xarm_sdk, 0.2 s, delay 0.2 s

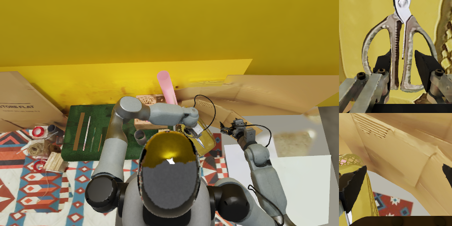R 416 -335 148, 77 21 -60, 27 -96 1, 92. L 398 -154 -54, 2 -16 -99, -62 77 -14, 29. Camera -2 6 1232, 38 0 -92, 3 -100 2
right.set_servo_cartesian([416.2, -334.7, 148.0, 179.3, -53.4, 16.2])
right.set_gripper_position(850)
left.set_servo_cartesian([398.0, -153.6, -54.1, -171.9, -4.7, -142.1])
left.set_gripper_position(266)

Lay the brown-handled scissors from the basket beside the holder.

left.set_servo_cartesian([399.2, -153.9, 28.6, -171.8, -4.6, -142.1])
left.set_gripper_position(0)
